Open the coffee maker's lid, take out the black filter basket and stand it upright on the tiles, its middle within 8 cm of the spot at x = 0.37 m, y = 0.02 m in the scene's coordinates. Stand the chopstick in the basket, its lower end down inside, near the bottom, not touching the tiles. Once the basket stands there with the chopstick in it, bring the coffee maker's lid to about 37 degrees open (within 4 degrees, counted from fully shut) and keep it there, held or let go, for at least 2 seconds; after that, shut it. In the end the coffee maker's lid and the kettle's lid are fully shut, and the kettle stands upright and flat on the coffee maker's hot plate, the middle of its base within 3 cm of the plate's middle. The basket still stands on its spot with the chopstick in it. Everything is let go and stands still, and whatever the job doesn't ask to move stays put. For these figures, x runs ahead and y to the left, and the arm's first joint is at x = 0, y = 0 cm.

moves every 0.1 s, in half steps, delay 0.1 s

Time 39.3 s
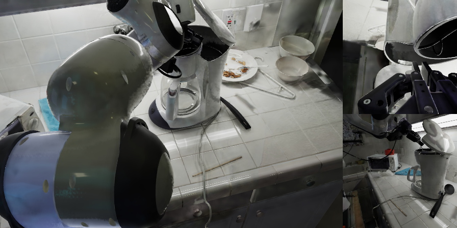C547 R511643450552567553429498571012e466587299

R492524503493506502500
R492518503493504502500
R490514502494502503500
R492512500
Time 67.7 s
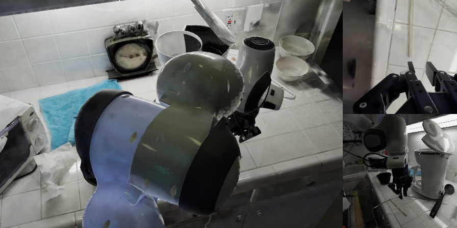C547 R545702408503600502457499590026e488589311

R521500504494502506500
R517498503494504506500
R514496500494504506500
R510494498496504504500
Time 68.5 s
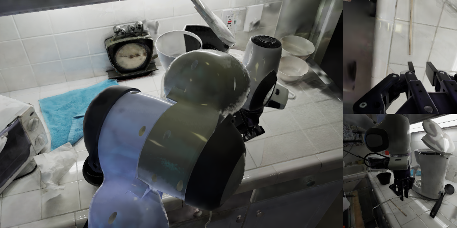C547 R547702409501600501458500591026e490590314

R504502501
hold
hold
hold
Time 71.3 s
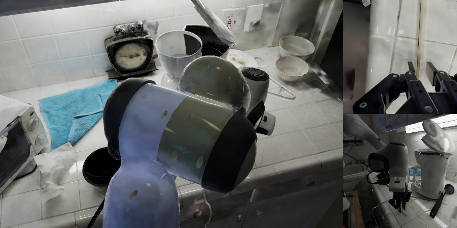C547 R542725406498600499458500591026e495593321

R497528503
R499524504
R500520503
R500516503
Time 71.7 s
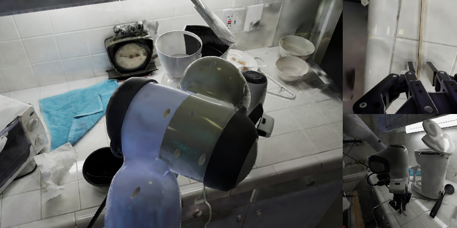C547 R542727406499600499458501591026e496593322

R500512503
R500512503
R500510500
R500508500
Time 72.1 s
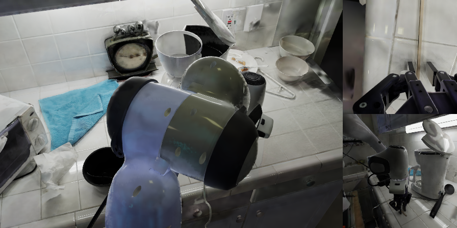C547 R542728406500600499459500591026e496594323

R500506497
R500506497
R500506497
R500506497
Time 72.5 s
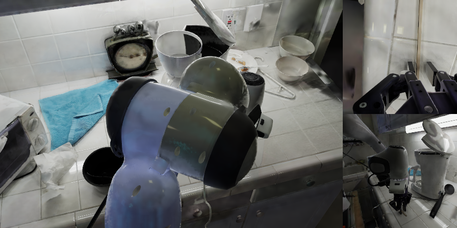C547 R542728406501600500459500591026e496594323

R500506497
R500506497
R499506496
R499506496
R499506496
R499504496500500500474
R499500496500500500474
R499500496499500501477
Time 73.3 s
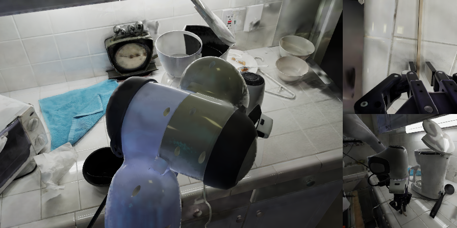C547 R543728406501600500459500591017e496594323

R496496496499500501488
R496496496
R496496496
R496496496
R496496496
R496496496
R496496496
R496496496
R496496496
R496496496
R496496496
R496496496
R496496496
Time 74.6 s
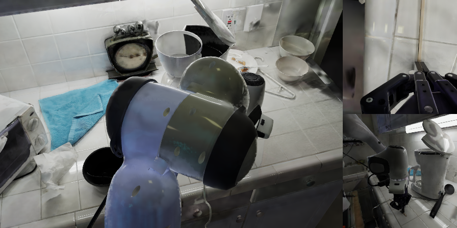C547 R543728406501600500459501591004e496593323

R497496497
R499496499
R500496500
R500496503
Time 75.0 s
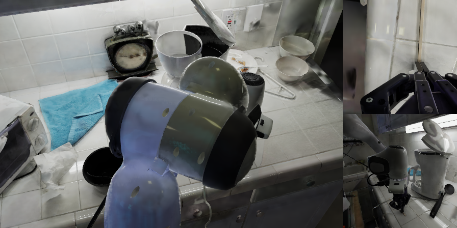C547 R542728405500600499459501591004e495593322

R501496504
R501496504
R509490508503500497496
R516484510506500494496
R536482518504500493496
R553484526504500493496
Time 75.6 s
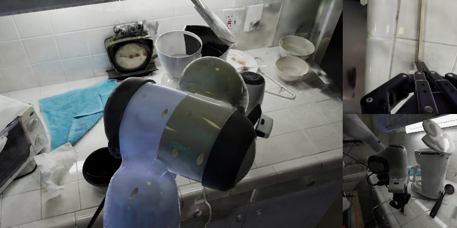C547 R543727406501600500460501591004e495593322

R571488536504498493496
R587494543503496494496
R595502548500496497496
R601510551497494497496
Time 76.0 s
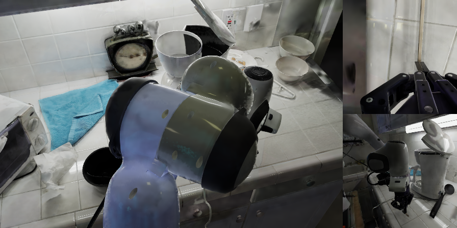C547 R550723408503600503461499592004e496593322

R595496548496494499496
R587478545497494500496
R568446539
R551418530
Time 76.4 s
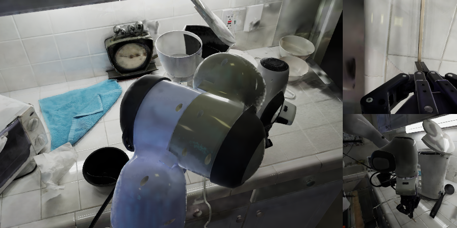C547 R560719413504600502461500592004e499596325

R514404517499496499496
R480398503
R446400489501498496496
R419404483501498493496
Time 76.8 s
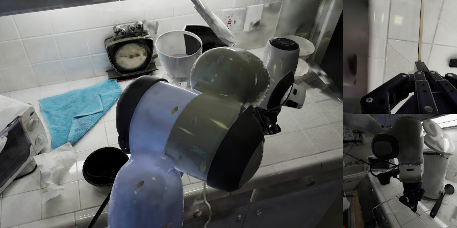C547 R562706416504600502460500592004e497594322

R406424476501502490496
R405442469501502487496
R422460466503502486496
R426472464504502482496
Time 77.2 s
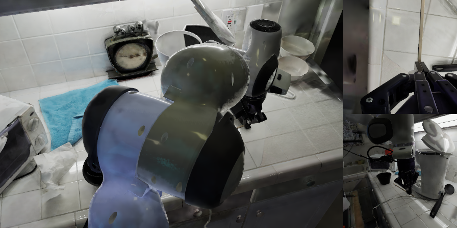C547 R548693414506600504460499592004e488589312

R426480467504504479496
R427486471505504477496
R422488477510502476496
R422488480511502474496
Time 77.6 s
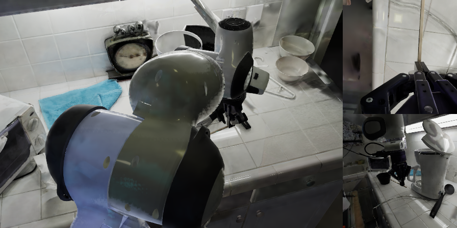C547 R535689410513599504461501592004e481587302

R425488480511502474496
R425486480512502473496
R423484481512502473496
R426484481512502473496
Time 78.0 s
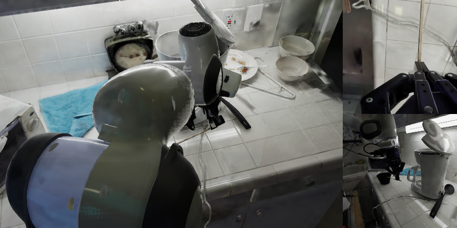C547 R522687406522597507463502593004e473587293

R425484483512502473496
R423484484514502474496
R426484487514502474496
R423482487512500476496
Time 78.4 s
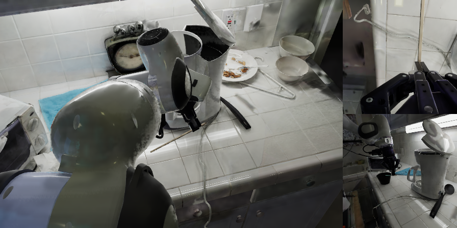C547 R508685403532594510465502594004e467588284

R422482486511500474496
R425482486511500474496
R422480483510502473496
R422480483510502473496
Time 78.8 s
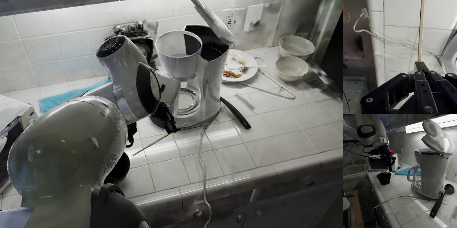C547 R495683400541590514466501594004e461590276

R423480484508502474496
R423480484510502476496
R423480487510502476496
R426480490510502476496
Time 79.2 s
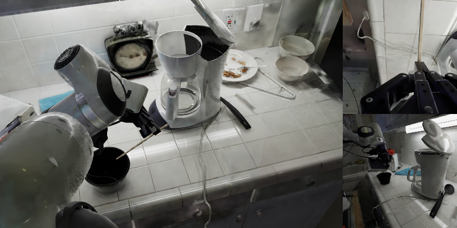C547 R482681396550585517467501595004e457593270

R448482497507500482496
R453480502505500483496
R460480506504500484496
R459482510504500487496
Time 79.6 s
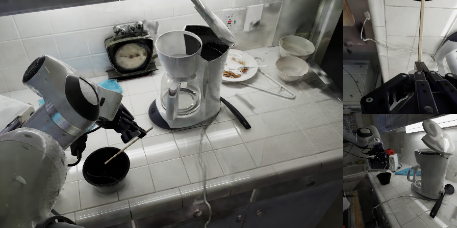C547 R473679393557580519469500595004e455595266

R461484512504498487496
R465484513503498489496
R469486512503498489496
R470486513503498491496
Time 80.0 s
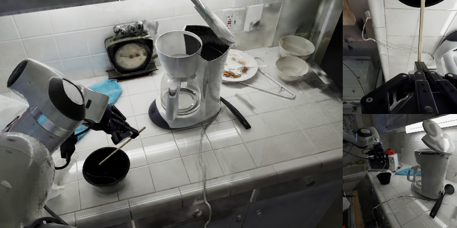C547 R469678392560578519469500595004e453596265

R472488515503498491496
R473486513503498491496
R475488515503498491496
R479488516501498493496
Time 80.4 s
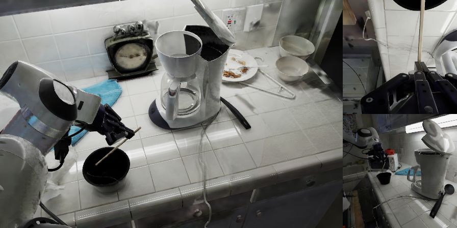C547 R466678391562576520470500595004e453596265

R483490517501498493496
R488490519
R490492519
R490492519
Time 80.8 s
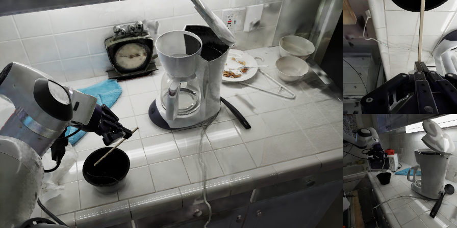C547 R465677391563575520470500595004e452597265

R490492519
R492496517
R495500514
R497504511
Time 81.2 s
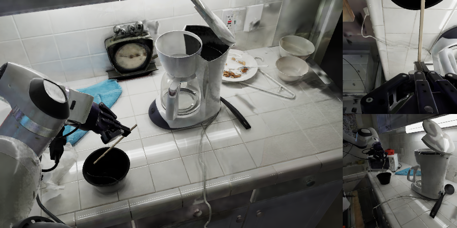C547 R464676392564574521469499595004e452596265

R500504508
R501504504
hold
hold
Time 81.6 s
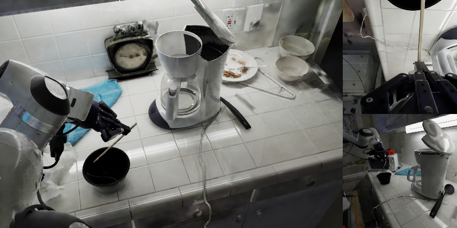C547 R463677393564574520469500595004e452595268

hold
R500496497
R500496497
R500496497
R500498497
R501498496
R501498496
R503526497
R501558499
R501586499
R503600503
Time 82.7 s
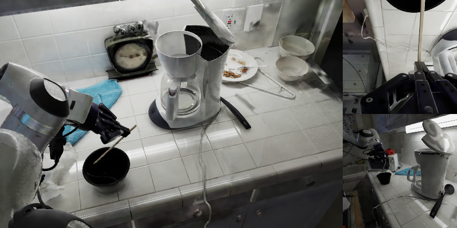C547 R463679392565573520470500595004e452595268

R503586508
R503578511500498506496
R500568511500498506496
R500564511500496506496
